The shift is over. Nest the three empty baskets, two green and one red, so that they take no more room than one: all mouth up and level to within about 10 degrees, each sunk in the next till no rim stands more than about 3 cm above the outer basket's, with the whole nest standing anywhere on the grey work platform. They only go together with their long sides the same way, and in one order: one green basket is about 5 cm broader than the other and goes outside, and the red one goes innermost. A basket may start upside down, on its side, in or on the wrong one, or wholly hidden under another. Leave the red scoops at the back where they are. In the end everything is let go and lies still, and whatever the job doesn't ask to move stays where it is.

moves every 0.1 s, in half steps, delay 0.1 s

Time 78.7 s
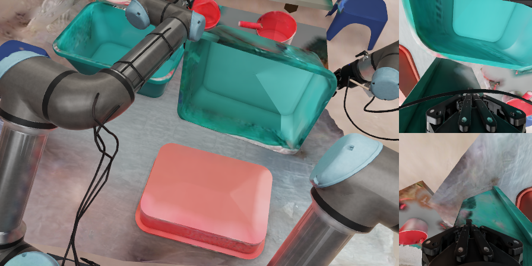C556 R620688422458587527446500416000 L520688459549587494513500599000

R491506505 L510502497
R491506505 L508502498
R490506503 L508502498
R490506503 L508502498
R490504503 L507502496
R490504503 L507502496
R490504503 L507502496
R490504503 L507502496
R490504503 L507502496
R490504503 L507502496
R490504503 L507502496
R490504503 L507502496
R498504499 L502502499
R505504496 L494502502
R513504494 L487502504
R521504492 L479502508
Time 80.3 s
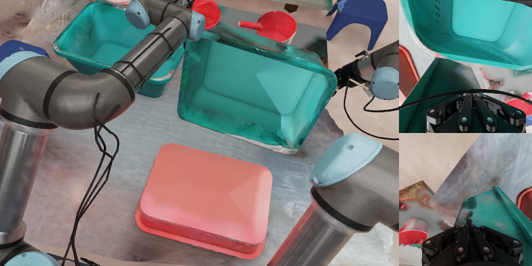C556 R620688423458587527446500416000 L520688459549587493513500599000

R530502489 L470500511
R538498487 L464496514
R532498489 L470496512
R530496489 L470494512
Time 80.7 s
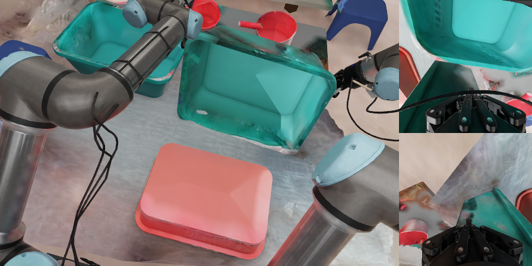C556 R622688422458587527447500416000 L517688460549587493513500599000

R530496489 L472494512
R528496490 L474494511
R528496490 L474494509
R526496491 L476494509
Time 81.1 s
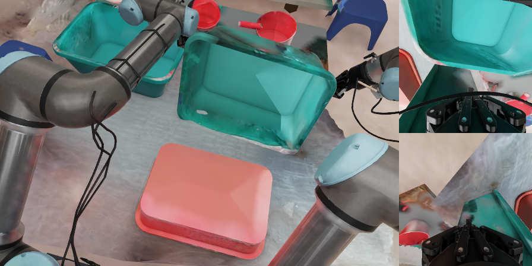C556 R625688420458586527447500416000 L514688461549587493513500599000

R527496492 L476494509
R525496493 L477494508
R523496494 L479494508
R521496494 L481496507
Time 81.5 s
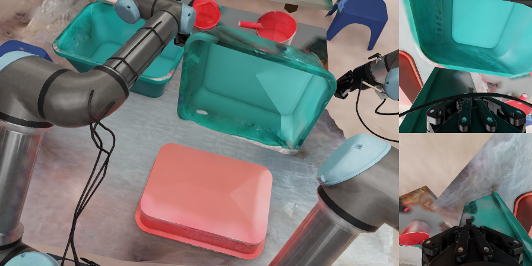C556 R628687419458586527447500416000 L512687462549587493513500599000

R519498495 L483496507
R517498493 L486496508
R517500493 L486498508
R515500494 L487498506
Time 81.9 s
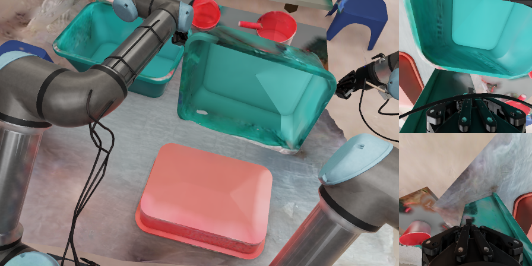C556 R630686419458586527447500416000 L510686463549587493513500599000

R515500496 L489498505
R513498496 L489498505
R513498496 L489498505
R513500496 L489498505
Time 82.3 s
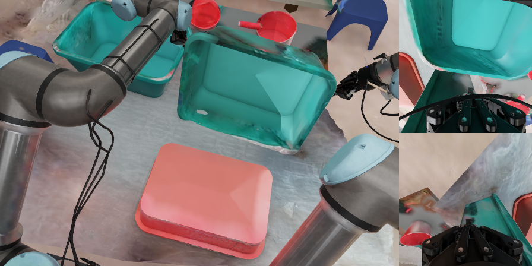C556 R631686418458586527447500416000 L509686463549587493513500599000

R512500497 L491498505
R512500497 L491498505
R512500497 L491498505
R512500497 L491498505
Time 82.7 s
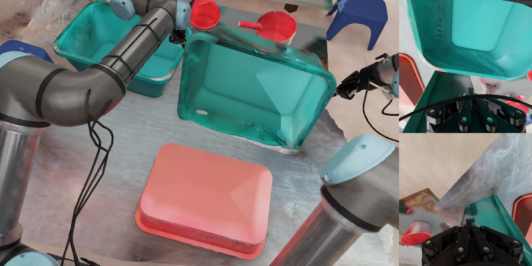C556 R632685418458586527447500416000 L508686464549587493513500599000

R513500496 L491498505
R513500496 L491498505
R513502496 L491498505
R512502497 L491500505
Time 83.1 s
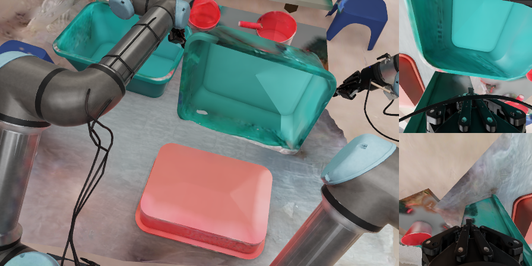C556 R633685418458586527447500416001 L507685464549587493513500599000

R510502497 L492500502
R508502498 L494500502
R506502498 L496500501
R506502498
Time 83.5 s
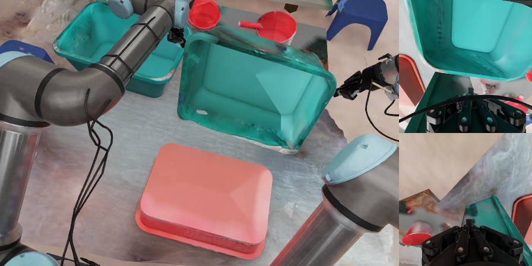C556 R634685418458586527447500416001 L506685464549587493513500599000

hold
hold
hold
hold
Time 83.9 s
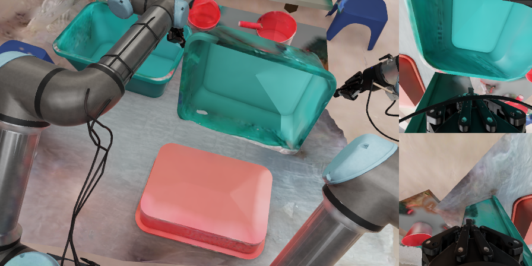C556 R634685417458587527446500416001 L506685464549587493513500599000

hold
L499502498500502500500
L497504488
L494506473500506500500
L491512453500508500500
L484512430502512499500
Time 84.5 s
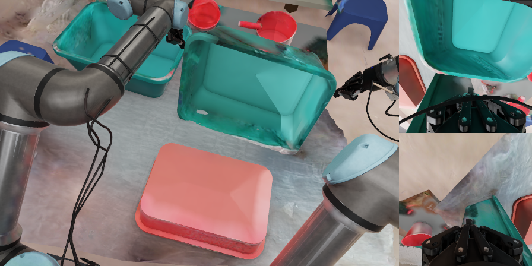C556 R634685417458587527446500416001 L505686463549587492514501599000

L480518406502514499500
L473524383502516499500
L466532358500518500500
L458540337500520500500
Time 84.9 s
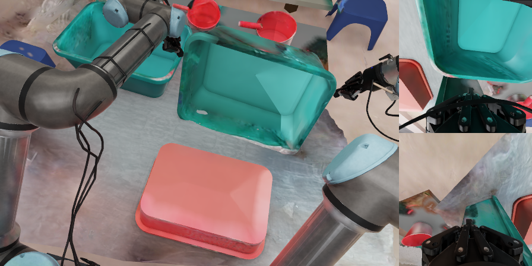C556 R634685417458587527446500416001 L503689453549587490520500598000

L450548315500522500500
L441556296500522500500
L432562280502522499500
L426568267502522499500
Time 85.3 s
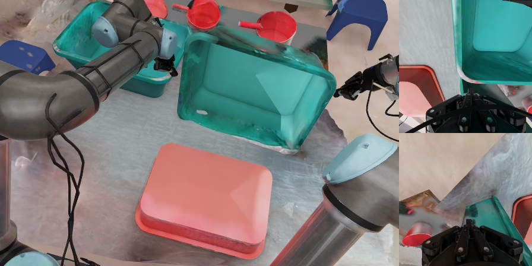C556 R634685417458587527446500416001 L497694432547587486528501596000

L420572261502522499500
L437556314500518500500
L435558313500518500500
L433560313500518500500
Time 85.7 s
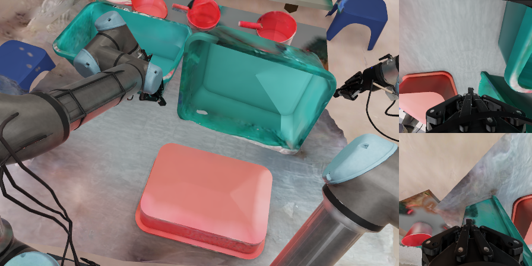C556 R634685417458587527446500416001 L488702406546587482536500593000

L426566305500518500500
L423568301500518500500
L426564311502516499500
L434558332502514499500
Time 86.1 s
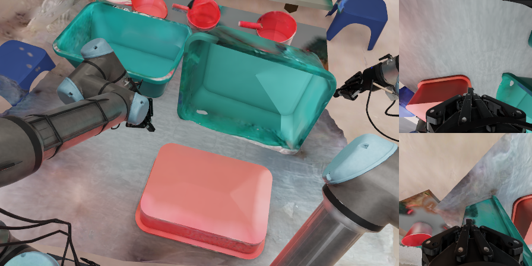C556 R634685417458587527446500416001 L480710384545587478543501590000

L447548361502512499500
L459536397500508500500
L473522435
L485512461
